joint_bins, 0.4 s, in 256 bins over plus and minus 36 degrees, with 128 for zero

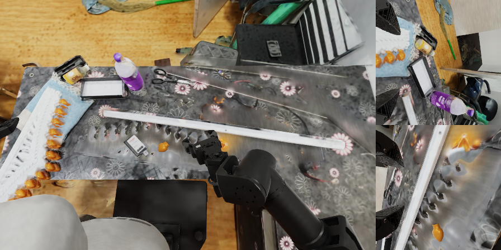R joints 5 -55 13 -137 94 -59 45, 349 -188 140, 51 23 -83, -40 92 1, 67. L joints 12 15 45 -131 -17 54 -81, 382 437 254, 75 -34 -57, -40 -92 1, 92. Camera 194 -162 854, 26 1 -96, 4 -100 0

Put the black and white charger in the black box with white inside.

126 129 128 129 125 126 130 188 128 128 126 128 128 129 129 255
